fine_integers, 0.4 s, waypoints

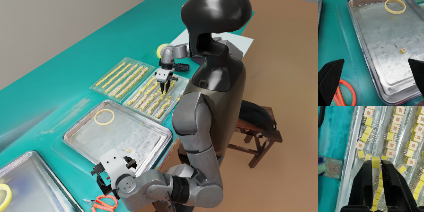R 232 -145 68, -13 38 -91, 97 24 -4, 10. L 165 277 132, 76 -31 -58, -34 -94 5, 82. Camera -101 438 714, 35 -57 -74, -85 -53 0
23175,-14523,6772,-17162,-21758,-3173,1031,16474,27694,13179,25871,-4266,13272,8220

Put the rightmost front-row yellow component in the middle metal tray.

27254,1166,6758,-18200,-21246,-3598,282,16475,27696,13189,25871,-4269,13276,8220
